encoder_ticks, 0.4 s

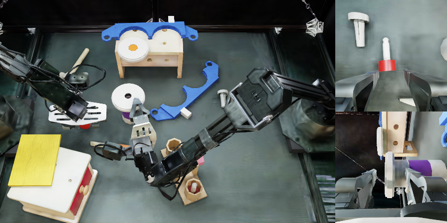R joints 22 52 -13 -84 96 40, 12 50 102, 96 26 -1, -1 -1 -100, 47. L joints -13 2 46 24 49 -121, -1 204 29, 30 -1 -95, 1 -100 1, 43. Camera -500 -11 857, 55 -3 -84, -2 -100 2
2300,2638,1903,1088,3138,2503,47,1899,2066,2566,2320,2604,667,43

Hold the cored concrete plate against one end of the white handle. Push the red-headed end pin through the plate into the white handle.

2304,2630,1908,1082,3136,2510,48,1899,2082,2575,2333,2586,658,44
